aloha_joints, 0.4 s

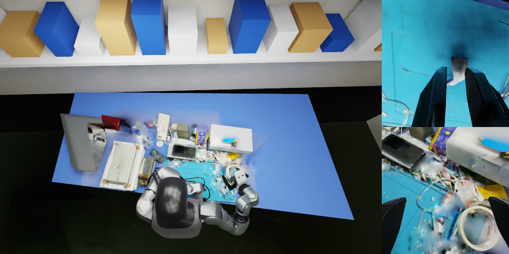R joints 9 -37 -66 -49 15 74 84, 177 -268 204, 73 37 -57, 42 -91 -5, 82. L joints -90 -6 -104 -7 12 44 -71, 119 -93 23, 7 2 -100, -11 99 1, 17. Camera 18 -40 1157, 41 -2 -91, -1 -100 2
[-1.571, -0.102, -1.817, -0.119, 0.205, 0.764, -1.241, 0.20, 0.152, -0.640, -1.154, -0.859, 0.267, 1.287, 1.464, 1.00]

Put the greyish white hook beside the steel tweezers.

[-1.569, -0.113, -1.810, -0.117, 0.205, 0.761, -1.236, 0.00, 0.152, -0.640, -1.154, -0.859, 0.267, 1.287, 1.464, 1.00]
